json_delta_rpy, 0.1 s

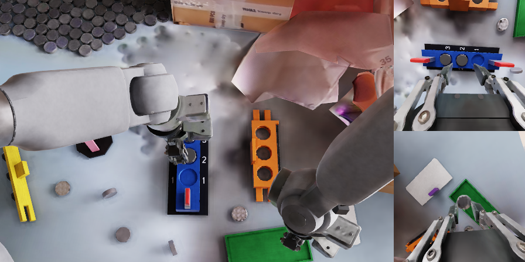R 170 -185 67, -11 -12 -99, -74 67 0, 33. L 403 12 96, -4 -18 -98, -98 18 1, 52. Camera 118 44 1002, 34 -7 -94, -20 -98 0

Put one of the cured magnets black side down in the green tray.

{"right": {"position": {"x": 1.0, "y": -0.7, "z": -6.8}, "rotation": {"roll": -0.1, "pitch": 0.1, "yaw": -0.4}, "grip": 0.00}, "left": {"position": {"x": -0.1, "y": 0.5, "z": 0.3}}}
